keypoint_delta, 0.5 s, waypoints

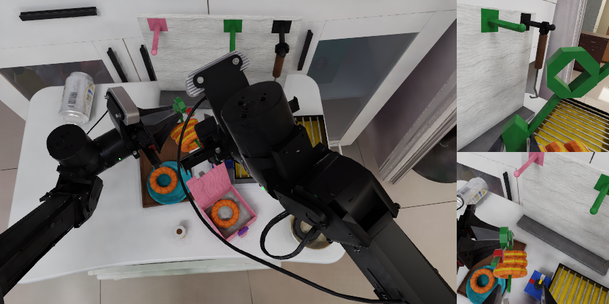R -14 450 242, -40 60 69, 87 0 50, 30. L -101 579 313, 83 -1 55, 55 -16 -82, 18. Camera 761, 0 93 38, 100 0 0

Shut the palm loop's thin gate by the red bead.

R485505492488503488492503498 L500500500490503515509497486
